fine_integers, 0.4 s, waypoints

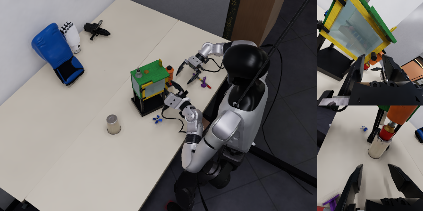R 302 -141 57, 25 82 -52, 96 -14 23, 61. L 293 10 168, 90 -44 3, -32 -61 73, 40. Camera -96 729 1237, 29 -48 -83, -85 -52 0
30239,-14066,5720,-17030,-16762,-11811,6111,29304,964,16838,17134,3124,14475,3998

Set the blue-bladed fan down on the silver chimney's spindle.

29155,-17765,5799,-13245,-23553,-7803,4351,26019,3700,15954,17275,1686,14514,4476
